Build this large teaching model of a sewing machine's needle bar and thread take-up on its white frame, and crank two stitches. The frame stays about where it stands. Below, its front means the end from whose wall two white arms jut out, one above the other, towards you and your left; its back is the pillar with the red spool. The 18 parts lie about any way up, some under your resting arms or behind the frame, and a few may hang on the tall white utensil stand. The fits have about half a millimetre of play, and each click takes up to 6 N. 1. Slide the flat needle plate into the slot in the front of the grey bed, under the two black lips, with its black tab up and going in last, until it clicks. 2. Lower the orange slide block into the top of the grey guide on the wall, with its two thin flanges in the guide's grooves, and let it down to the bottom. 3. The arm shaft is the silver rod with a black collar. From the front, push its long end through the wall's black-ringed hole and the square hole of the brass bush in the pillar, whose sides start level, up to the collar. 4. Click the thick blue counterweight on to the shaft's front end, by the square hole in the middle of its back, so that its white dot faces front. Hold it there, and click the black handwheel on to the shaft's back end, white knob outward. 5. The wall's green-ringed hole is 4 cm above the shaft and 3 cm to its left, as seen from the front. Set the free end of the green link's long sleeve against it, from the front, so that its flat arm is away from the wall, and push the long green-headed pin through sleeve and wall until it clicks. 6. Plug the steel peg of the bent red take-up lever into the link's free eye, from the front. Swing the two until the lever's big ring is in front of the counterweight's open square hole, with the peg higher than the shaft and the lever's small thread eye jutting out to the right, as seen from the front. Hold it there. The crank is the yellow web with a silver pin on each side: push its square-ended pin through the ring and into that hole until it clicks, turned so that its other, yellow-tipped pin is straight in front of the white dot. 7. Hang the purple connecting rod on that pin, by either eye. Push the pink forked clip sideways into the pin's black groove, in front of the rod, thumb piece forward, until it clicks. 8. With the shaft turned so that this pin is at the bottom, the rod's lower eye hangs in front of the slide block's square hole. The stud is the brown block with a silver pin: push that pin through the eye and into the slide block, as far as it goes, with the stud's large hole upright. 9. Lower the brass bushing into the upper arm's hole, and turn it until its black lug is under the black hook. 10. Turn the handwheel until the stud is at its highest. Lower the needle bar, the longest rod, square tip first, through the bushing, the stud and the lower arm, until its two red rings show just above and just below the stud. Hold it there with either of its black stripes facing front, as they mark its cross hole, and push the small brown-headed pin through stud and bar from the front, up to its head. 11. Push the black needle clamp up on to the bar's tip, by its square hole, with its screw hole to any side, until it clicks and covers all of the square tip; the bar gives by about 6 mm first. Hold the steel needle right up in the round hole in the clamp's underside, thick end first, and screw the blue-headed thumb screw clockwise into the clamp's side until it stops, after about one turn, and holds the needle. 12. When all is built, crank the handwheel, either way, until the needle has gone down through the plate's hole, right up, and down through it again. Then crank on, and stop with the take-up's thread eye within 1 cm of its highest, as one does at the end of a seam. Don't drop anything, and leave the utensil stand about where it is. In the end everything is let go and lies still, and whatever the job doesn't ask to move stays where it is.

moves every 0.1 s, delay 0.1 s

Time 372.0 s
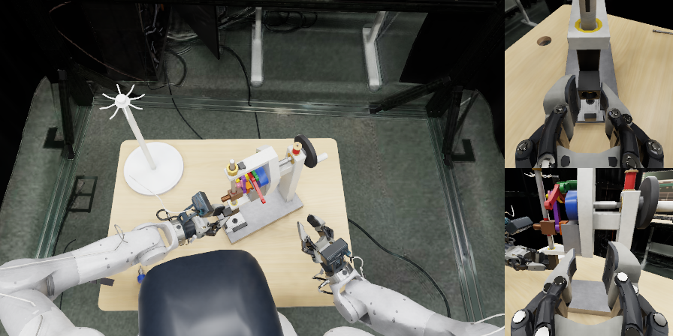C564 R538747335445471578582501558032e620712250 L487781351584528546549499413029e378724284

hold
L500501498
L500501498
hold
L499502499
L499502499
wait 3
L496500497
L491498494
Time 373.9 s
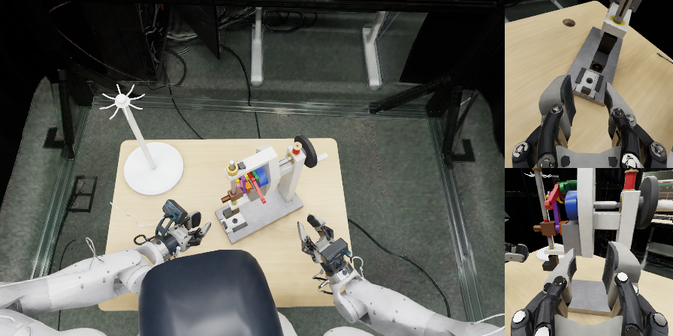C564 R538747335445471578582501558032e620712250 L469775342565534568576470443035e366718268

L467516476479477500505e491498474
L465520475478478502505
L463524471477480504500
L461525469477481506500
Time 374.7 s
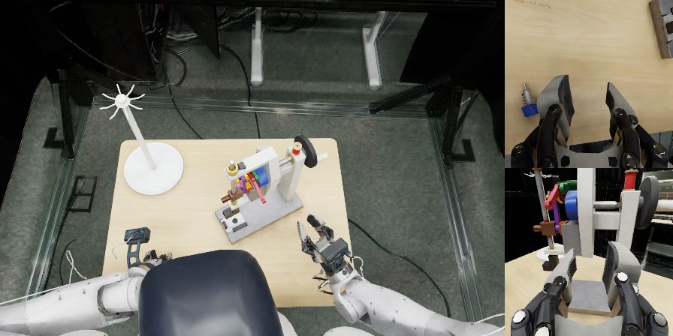C564 R538747335445471578582501558032e620712250 L437794318514584553596474515039e361711259

L478506478487493507500
L480503482489495508500
L476503477487496510500e506457540
L470502472484496511500e509454537
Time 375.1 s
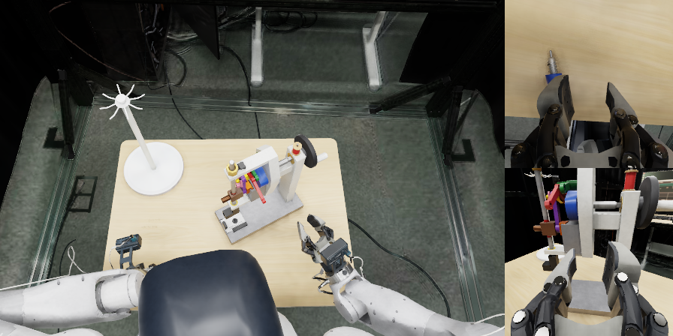C564 R538747335445471578582501558032e620712250 L430797309503593537595486527039e362702267

L473504478487497510500e508467527
L479507488492498508500
L490506495497499504500
L498502499
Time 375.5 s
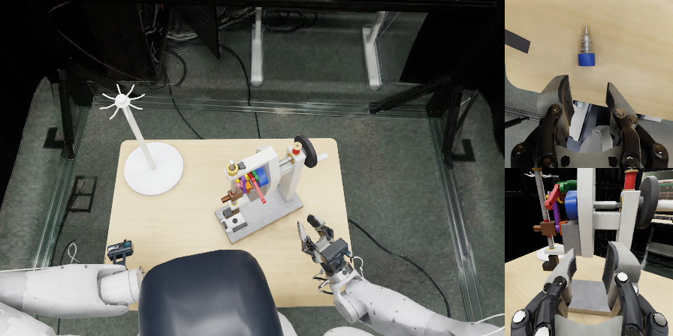C564 R538747335445471578582501558032e620712250 L422799303492596525595499531039e364693275

hold
hold
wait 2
L499503501495501498500
L499507503490501497500
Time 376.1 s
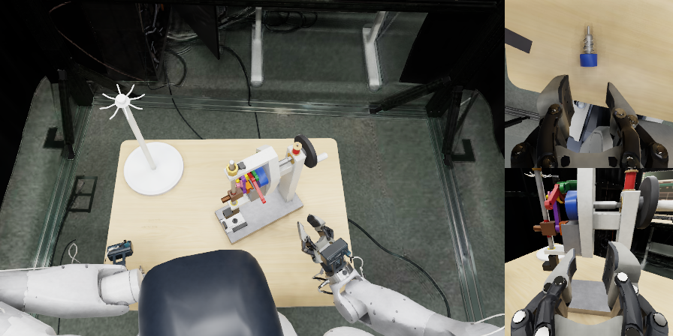C564 R538747335445471578582501558032e620712250 L422799302493597523595499531039e364693276

L495511510486501496500
L495514512482501494500e517478528
L492514512489500497500e516484526
L491514510
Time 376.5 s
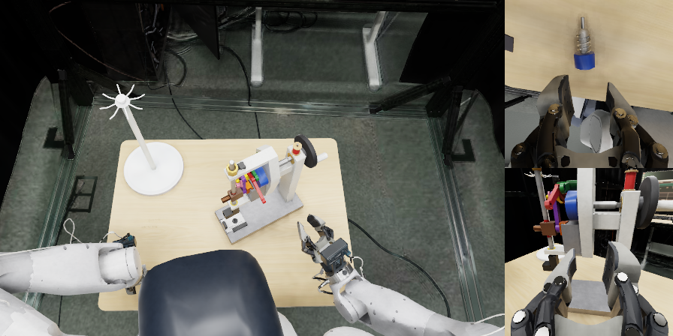C564 R538747335445471578582501558032e620712250 L423804303501600502595499530039e368688282

L497515500
L499515498
L500509499
L500503500e504498506
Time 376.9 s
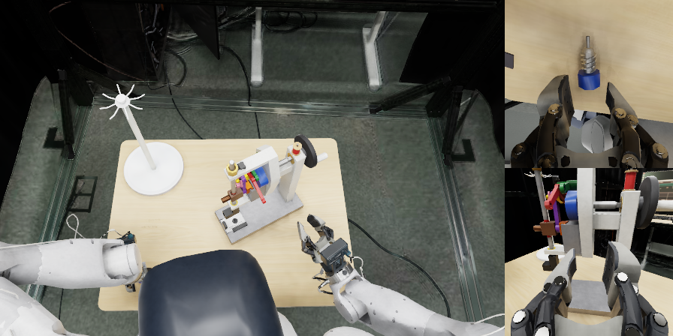C564 R538747335445471578582501558032e620712250 L421810304500600500595500530039e371688286

L500500501500500500461e503496504
L498500501500501500461
L499500501500500500474
L499500500500500500477
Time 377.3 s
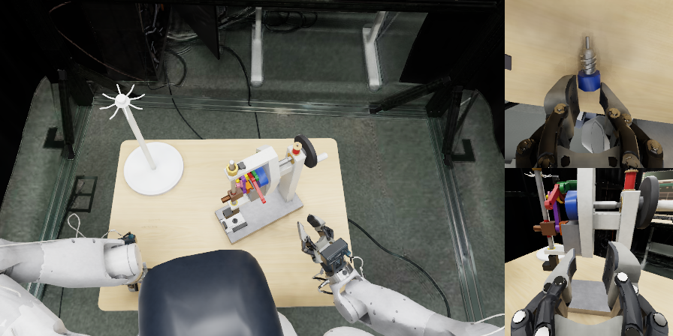C564 R538747335445471578582501558032e620712250 L421810305501600500596499529024e372688287

L499500500500500500477
L499500500500500500477
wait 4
R497502497499500500500 L500495501
R494504495497499501500 L500490501
R487508490494497503500 L502481501501504498490
R482510487492495505500 L504474501502508497490
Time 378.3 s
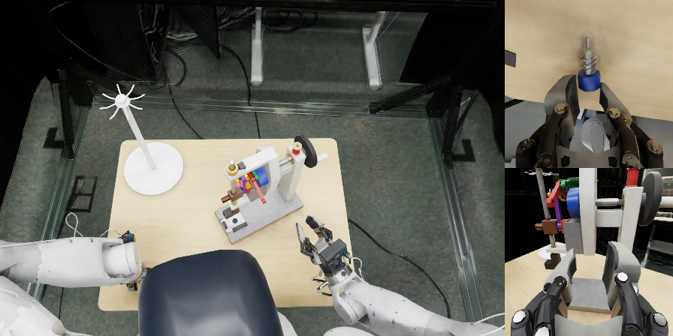C564 R537748334445473579581503558032e620712250 L421807305501600500596499529024e371686286

R479513483490493506500 L513475503504516493490e499475492
R478515481488493506500 L522479504506525489490e501476494
R478516478486492507500 L525483502506528488490
R477516476485491508500 L528485501506527488490
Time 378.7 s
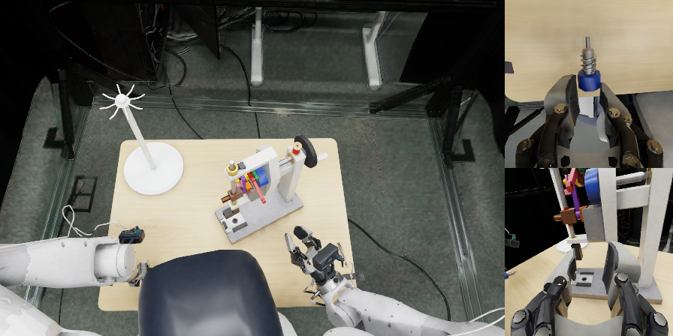C564 R527754326438481576573521564032e620714251 L429798306517599505599484495024e371678283

R479517475485491508500 L530487502507527488490
R480517473485491508500 L531488502507528488490
R482517472484491508500 L533488502506528488490
R483516471484491508500 L534489503506527488490e504503506
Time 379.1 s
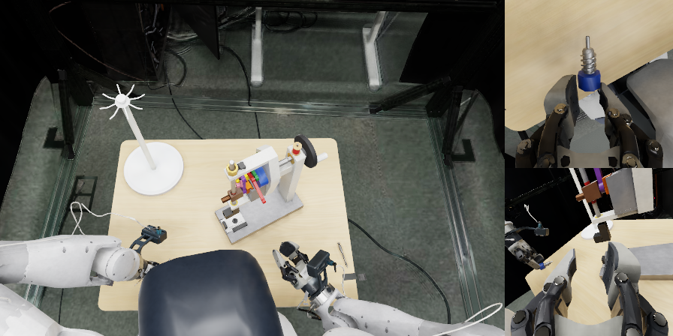C564 R520761318432488572563541566032e620715251 L441793306534594503587470460024e372674284

R484515471484491508500 L537488504508527487490e504507508
R485515471484491508500 L539488503508526486490
R486513474485492508500 L542487502508527487490
R486512476485492508500 L544487502508527488490
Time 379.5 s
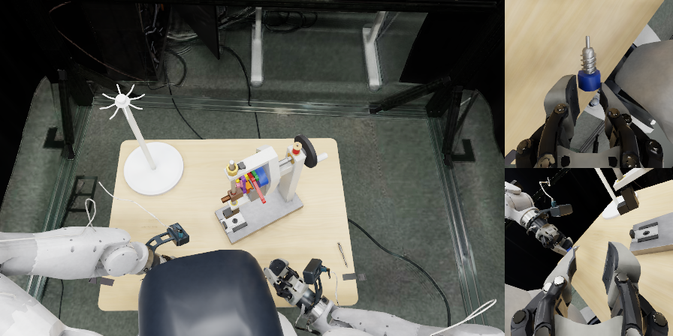C564 R514766307424495564548562562032e619716251 L456788307551586496557463427024e375676288

R485511482486492507500 L548484502509527488490
R484510486487492506500 L551482501509526487490e517512521
R483505495491494505500 L549481500509522489490e516512518
R483502503494496504500 L546481500508518492490
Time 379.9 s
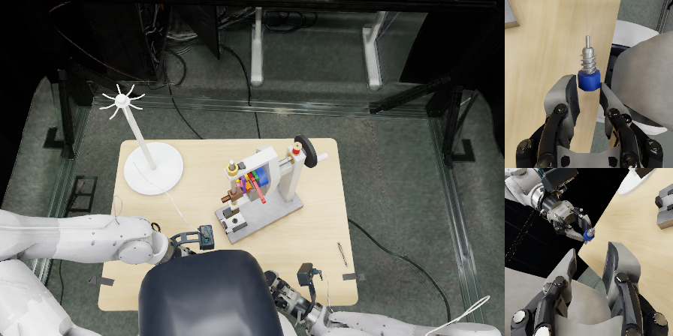C564 R507771300417499556534578552032e618719253 L477781307562577484516468407024e384677298

R483499508498498502500 L540482499506514494490
R484498510 L534484500505512495490
R490498507e497509500 L519491499503507497490e506505506
R497498503e499504497 L508496500e499506501
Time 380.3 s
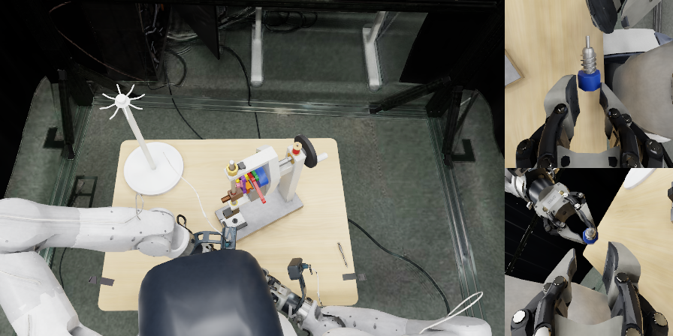C564 R502771302416499554532580551032e617723255 L488776307563574479499473404024e390678302

L502499499
L502499500
hold
hold
L501499499
L501499499
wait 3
R496500503
R493500505
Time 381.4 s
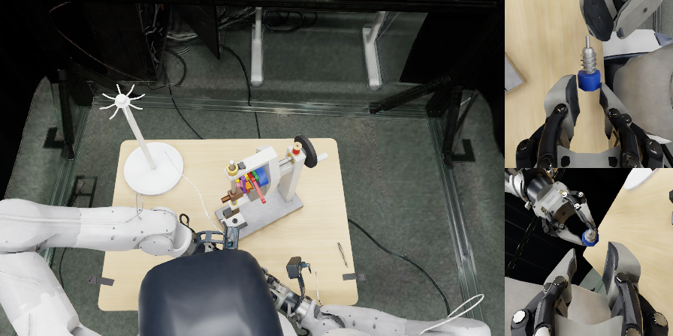C564 R501771303416499554532580551032e617724255 L489775307564574479498474403024e390679303

R490500507
R490499508
R491499507
R493499505
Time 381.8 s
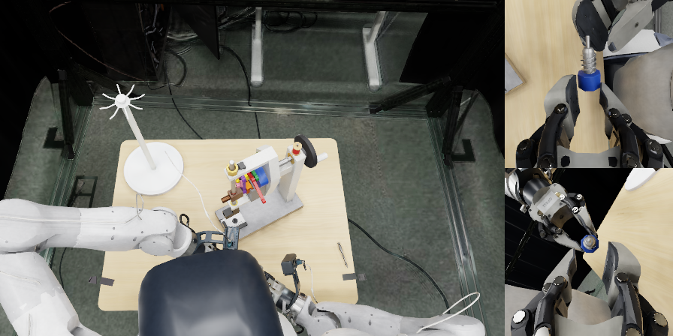C564 R498771305416499554532580551032e616727257 L489775307564574478498474404024e390679303

R494500505
R494499505
R494499505
R494499505
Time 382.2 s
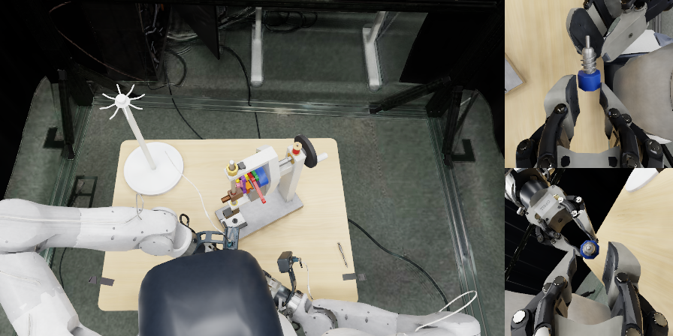C564 R495771307416499554532580551032e614729258 L489775307564574478498474404023e390679303

R495500504
R498500503
hold
R500499502500500500468
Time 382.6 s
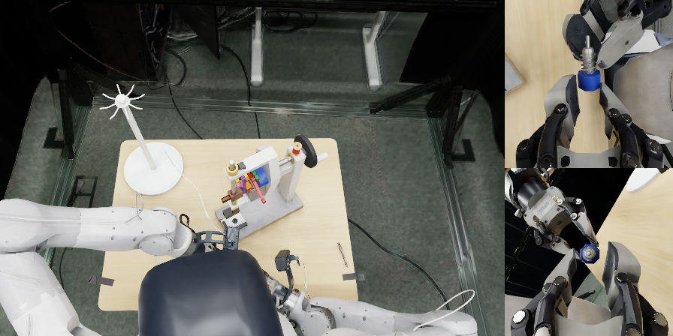C564 R494771307416499554532580551032e614730259 L489775307564574478498474404023e390679303

R499499501500500500468
R499499501500500500481
R500500501500500500485
R500500501500500500485
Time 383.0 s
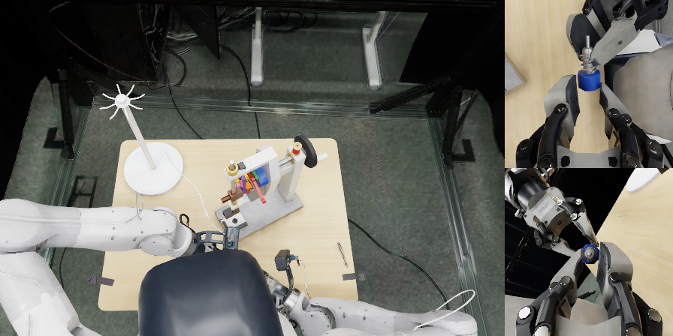C564 R494771307416499554531580551016e614730259 L489775307564574479498474403024e390679303

R500500501500500500486
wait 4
L500500500500500500514
L500500499500500500510
L500500499500500500508
hold
hold
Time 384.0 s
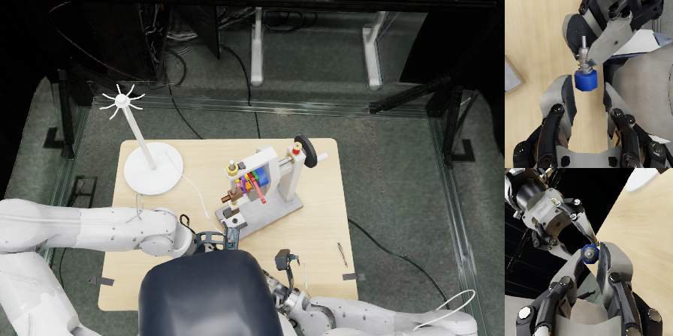C564 R494771308416499554532580551016e614730259 L489775306564574478497474404032e389679302

hold
L494494503
L489487505
L486484506
L486484505
L491490503
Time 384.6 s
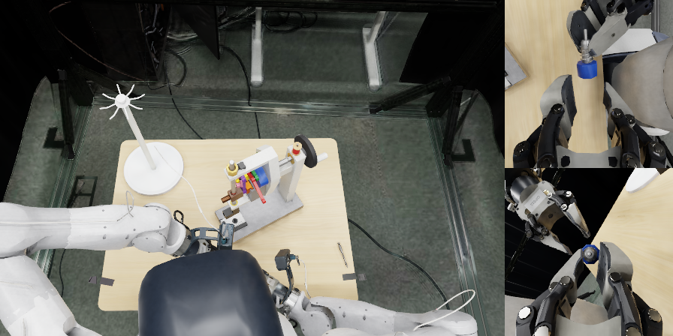C564 R494771308416499554532580551016e614730259 L485770308564574478497474404032e386677299

L497496502
hold
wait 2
R495500502496501501490 L494497503498497498500
R489500505493501502490 L489493507497495496500
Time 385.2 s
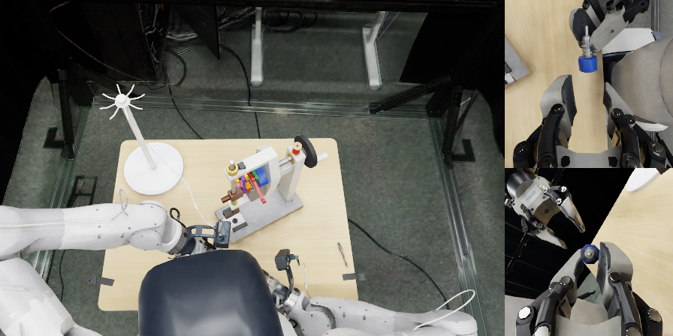C564 R494771308416499554532581550016e613731260 L484768309565573478498473404032e384675297

R480500508486502506490 L476485509493492491500
R474501511480503509490 L465478508489490487500
R472500510478503510490 L453480508483487487500
R473499511477503510490 L449482507478486487500
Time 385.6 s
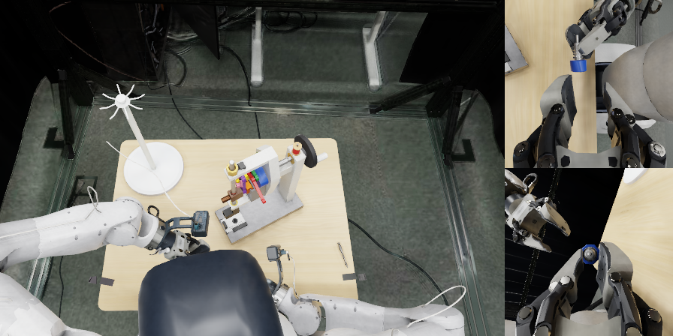C564 R486772312418505557525593528016e609736263 L473762310576560476503460408032e374677287

R474499511477504510490 L450492508476485491505e479515471
R474498511478504510490e482522505 L453500509474485494505e487513482
R474499510478503510490e481522503 L461507510474485495500
R475501510477504510490 L464514512474484497500
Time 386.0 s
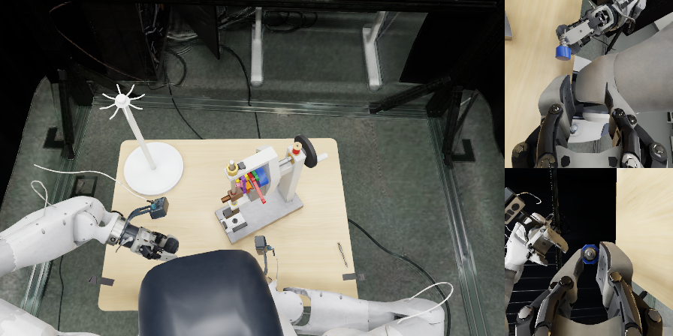C564 R476772317420513559511599494016e602745267 L455757313588540475512429431036e366682277

R475501511477504510490 L470518514474482498500
R475501511477504510490 L475520518476480498500
R474501512478504509490 L480525519478480497500
R474501512478504509490 L482527519479479497500e497523496
